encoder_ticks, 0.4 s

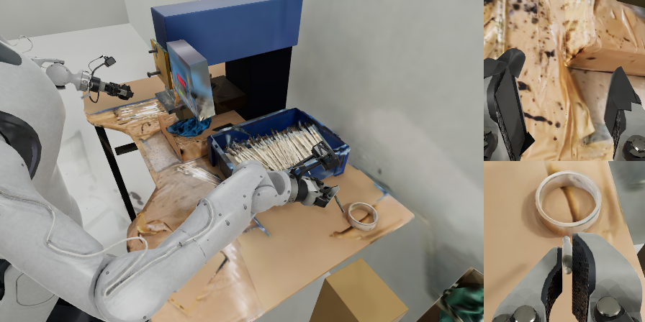R joints -37 -47 43 -79 -33 32 24, 674 -344 174, 91 -13 -40, -14 -99 -1, 5. L joints 152 -45 -135 -118 7 -13 -12, 322 468 161, 88 -16 -45, 3 -92 39, 41. Camera 212 -709 751, 35 67 -66, 88 -47 0
1624,1512,2534,1152,1673,2413,2318,5,3779,1540,518,710,2126,1901,1912,41

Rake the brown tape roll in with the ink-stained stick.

1641,1502,2528,1174,1669,2405,2326,0,3778,1548,513,714,2127,1906,1906,42
